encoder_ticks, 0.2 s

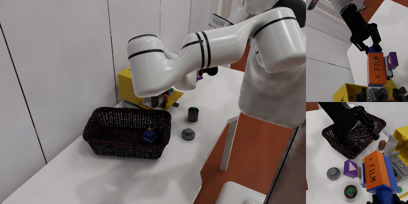R joints 74 45 -28 121 -78 -24 -27, 292 -154 185, 34 54 -77, 90 -44 9, 28. L joints -54 -68 -13 -120 14 24 159, 315 -27 212, 38 -74 -55, -57 29 -77, 56. Camera -50 783 731, 42 -70 -58, -86 -51 0
2886,2559,1725,3427,1162,1774,1744,28,1438,1279,1895,684,2207,2317,3856,56

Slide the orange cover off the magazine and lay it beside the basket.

2886,2559,1725,3427,1162,1774,1744,0,1463,1267,1875,729,2230,2249,3851,56
